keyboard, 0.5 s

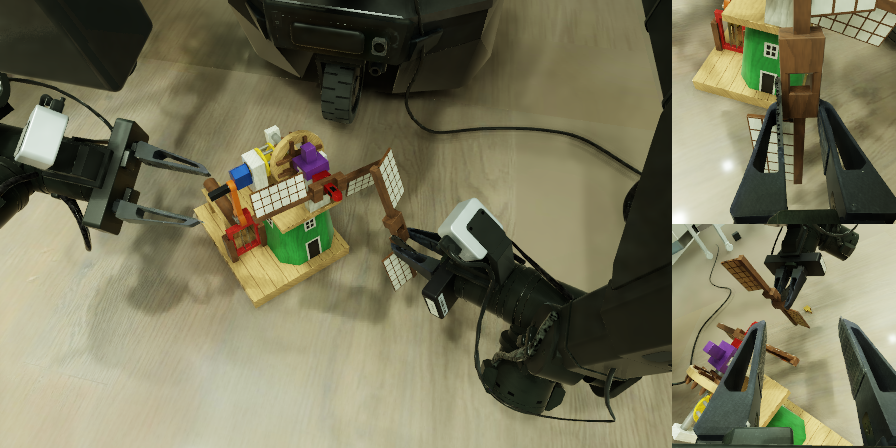R -139 361 288, 98 8 -21, -22 40 -89, 44. L 82 468 302, -70 32 64, 63 -13 76, 19. Camera 642, 0 82 58, 100 0 0

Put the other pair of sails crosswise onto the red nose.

L> a25 r9 w5 k1 e7 j6 x19
